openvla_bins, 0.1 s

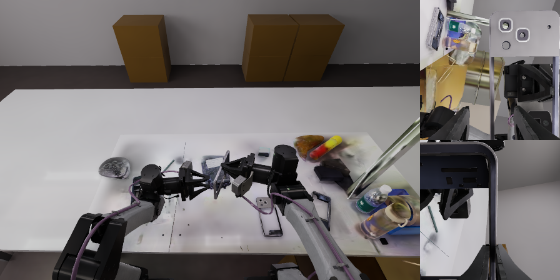R 48 86 632, -94 -16 31, -4 -84 -55, 5. L -14 148 680, 99 -8 6, -3 -84 -54, 36. Camera 843, 0 -69 -72

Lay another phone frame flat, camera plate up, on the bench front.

128 128 128 128 128 128 0 131 130 125 128 128 128 102
